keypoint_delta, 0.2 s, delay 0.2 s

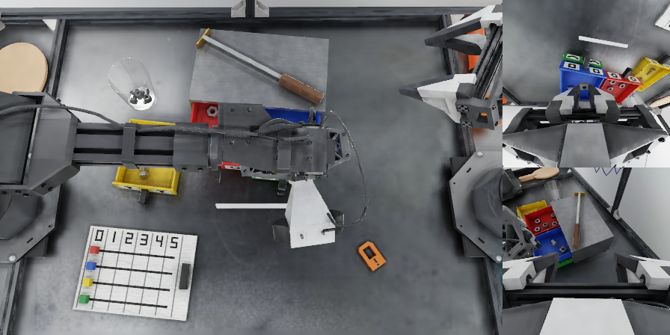R 220 423 267, -68 62 40, 50 -1 87, 76. L 50 566 192, -5 95 31, -99 0 -15, 18. Camera 688, -1 96 29, 100 1 0

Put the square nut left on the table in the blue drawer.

R500500500500500500500501500 L519518520519499506484499501
